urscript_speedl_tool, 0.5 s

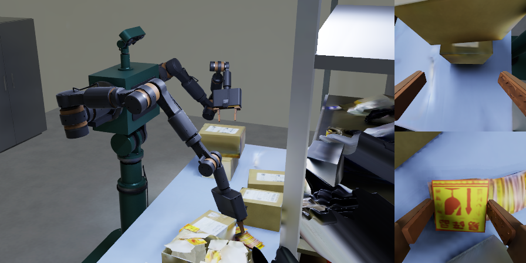R 145 866 1368, 31 95 -5, 46 -20 -86, 51. L 148 688 2069, -1 81 -59, -97 14 22, 72. Camera 896, 0 34 94, 100 0 0

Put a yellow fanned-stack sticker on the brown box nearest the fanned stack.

speedl(in_tool([0.014, -0.004, -0.198, 0.00, 0.00, 0.00]), a=5) # right
rq_move(101) # right
speedl(in_tool([0.000, 0.000, 0.000, 0.00, 0.00, 0.00]), a=5) # left
rq_move(1) # left
